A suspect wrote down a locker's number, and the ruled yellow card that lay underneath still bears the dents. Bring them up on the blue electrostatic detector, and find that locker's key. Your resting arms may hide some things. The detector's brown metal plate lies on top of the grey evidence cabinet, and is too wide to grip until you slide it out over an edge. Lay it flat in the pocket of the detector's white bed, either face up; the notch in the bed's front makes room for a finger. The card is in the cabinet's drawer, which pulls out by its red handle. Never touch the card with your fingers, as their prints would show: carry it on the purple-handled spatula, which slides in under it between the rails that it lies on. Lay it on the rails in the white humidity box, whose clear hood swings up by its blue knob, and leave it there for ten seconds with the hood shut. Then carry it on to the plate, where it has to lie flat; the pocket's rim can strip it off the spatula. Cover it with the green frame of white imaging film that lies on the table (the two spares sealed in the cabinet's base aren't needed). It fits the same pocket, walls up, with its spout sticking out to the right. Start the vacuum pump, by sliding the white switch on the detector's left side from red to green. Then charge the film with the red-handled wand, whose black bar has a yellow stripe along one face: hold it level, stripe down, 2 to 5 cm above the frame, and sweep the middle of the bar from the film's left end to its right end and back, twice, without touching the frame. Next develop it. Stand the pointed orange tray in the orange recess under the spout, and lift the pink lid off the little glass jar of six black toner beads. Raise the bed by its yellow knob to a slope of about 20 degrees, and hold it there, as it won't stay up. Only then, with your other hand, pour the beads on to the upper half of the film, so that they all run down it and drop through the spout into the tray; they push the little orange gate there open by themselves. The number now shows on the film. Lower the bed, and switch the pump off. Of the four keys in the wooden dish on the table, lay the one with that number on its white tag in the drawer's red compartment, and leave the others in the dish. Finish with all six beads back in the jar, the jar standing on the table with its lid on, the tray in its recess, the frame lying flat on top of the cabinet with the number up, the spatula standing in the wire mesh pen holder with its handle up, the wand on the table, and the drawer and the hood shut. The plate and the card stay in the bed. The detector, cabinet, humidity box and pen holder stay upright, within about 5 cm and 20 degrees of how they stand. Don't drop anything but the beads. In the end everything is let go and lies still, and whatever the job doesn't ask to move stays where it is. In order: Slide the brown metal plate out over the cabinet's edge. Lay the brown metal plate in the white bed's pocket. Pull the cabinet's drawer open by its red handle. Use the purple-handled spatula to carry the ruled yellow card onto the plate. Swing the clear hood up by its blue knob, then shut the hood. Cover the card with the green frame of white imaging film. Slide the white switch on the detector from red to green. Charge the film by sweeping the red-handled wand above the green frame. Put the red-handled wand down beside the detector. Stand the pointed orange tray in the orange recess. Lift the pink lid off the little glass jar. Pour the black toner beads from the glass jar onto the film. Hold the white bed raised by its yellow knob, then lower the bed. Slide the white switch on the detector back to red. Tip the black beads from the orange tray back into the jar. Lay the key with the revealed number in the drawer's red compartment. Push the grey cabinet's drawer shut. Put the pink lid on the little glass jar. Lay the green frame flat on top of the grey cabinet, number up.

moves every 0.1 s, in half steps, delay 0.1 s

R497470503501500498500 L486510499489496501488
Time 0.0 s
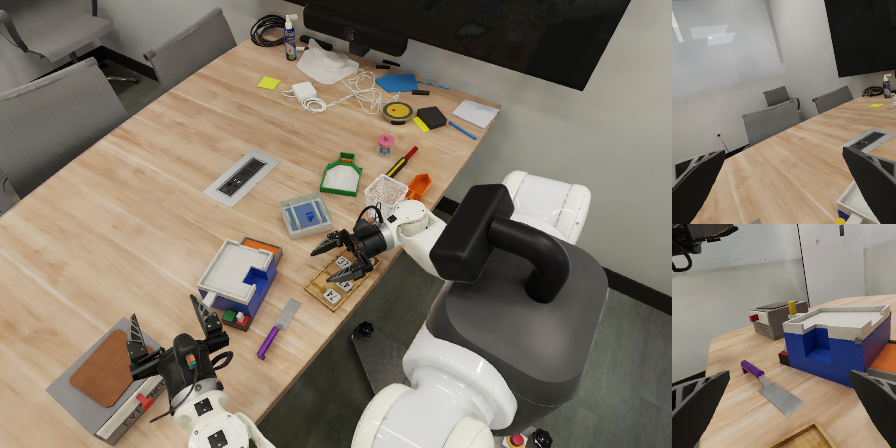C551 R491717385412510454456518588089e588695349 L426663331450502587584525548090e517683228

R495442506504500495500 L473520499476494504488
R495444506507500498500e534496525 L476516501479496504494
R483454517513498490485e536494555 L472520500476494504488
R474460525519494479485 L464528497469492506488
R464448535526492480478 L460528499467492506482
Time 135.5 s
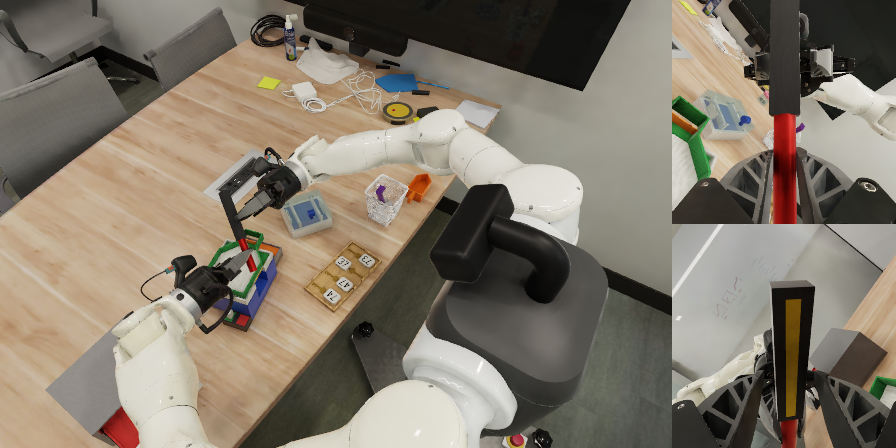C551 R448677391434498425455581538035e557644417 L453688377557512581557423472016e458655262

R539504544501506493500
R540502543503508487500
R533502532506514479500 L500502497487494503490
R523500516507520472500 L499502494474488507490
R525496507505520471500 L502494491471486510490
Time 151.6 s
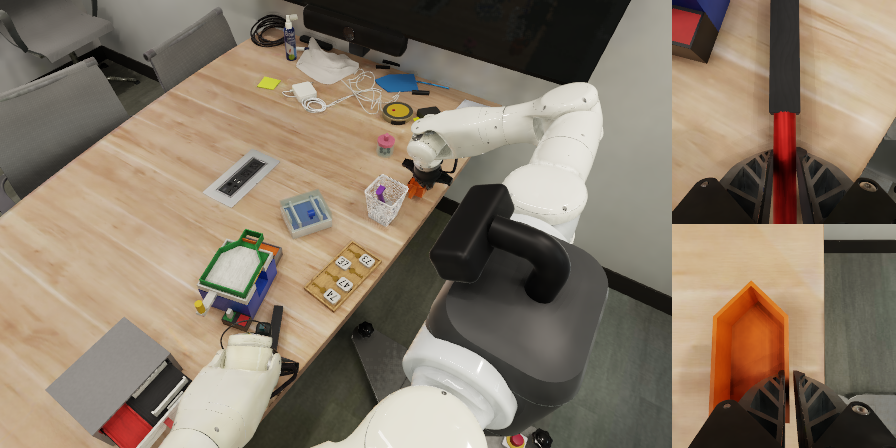C551 R568730464518594527584500446003e613627414 L462739333501594535600501494016e454631249

L500506500
hold
L497502500499502502517
L497502500499502502517
L500502500500500500513
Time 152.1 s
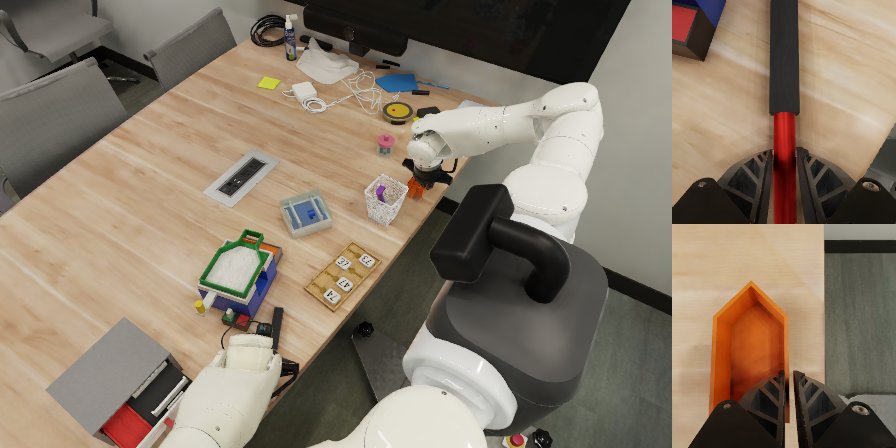C551 R568730465518594528584500446003e614627414 L462739333501594534600502493024e454631249

hold
hold
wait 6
R500470500 L499486494
R500440500 L499472489
R493426502 L500464490
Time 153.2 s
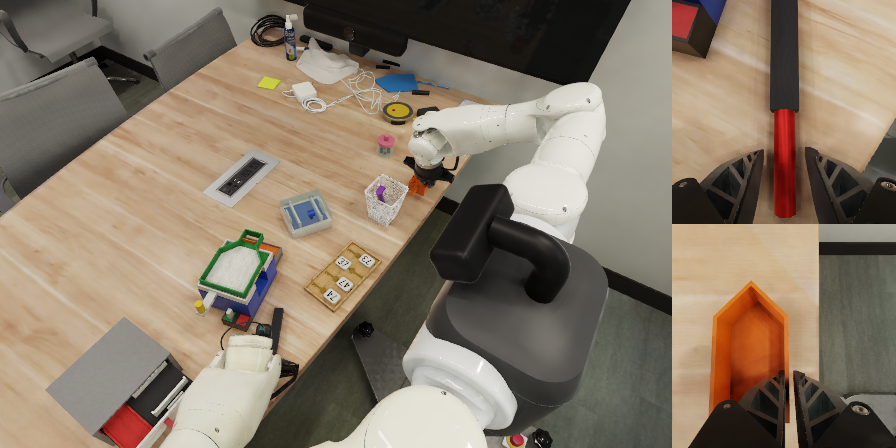C551 R569726465519594527584499445003e615626413 L462738332501594534600501493031e454631248

R493456499 L501476496
R493456499 L501476496
R495440496499496502498 L500468490
R492428501 L500462490
R486432499505490504498 L501476496
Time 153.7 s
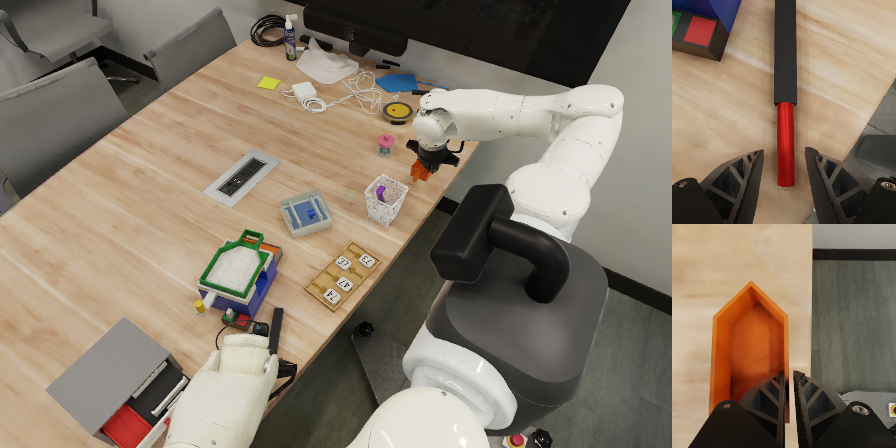C551 R568711464518595527584499446003e620625409 L462731329501594534600501493031e456627243

R478434495507482503498 L502492501
R469448490511474506498
R465464490511468509498
R463472485511466509498
R462472487512466507498
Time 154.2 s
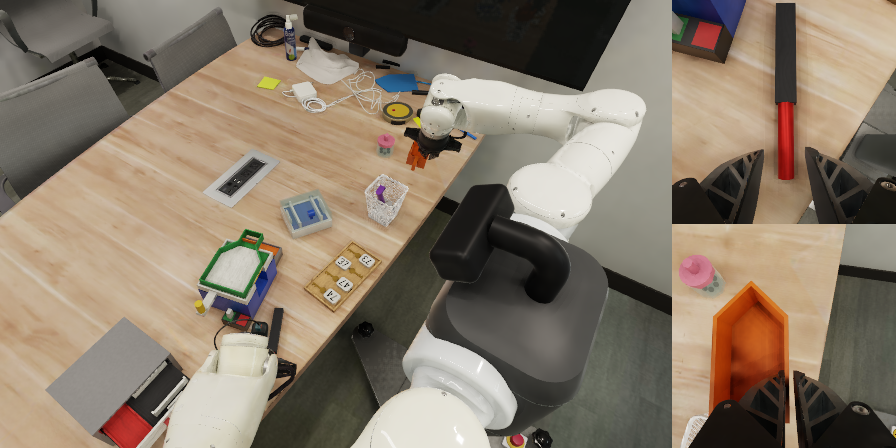C551 R562698463507593537594507465003e626624405 L462729329501594534600502493031e456626241

R453474482511466509498
R447476480511466509498
R438482475508466506498
R430486472506466505498
R449492480503478505498
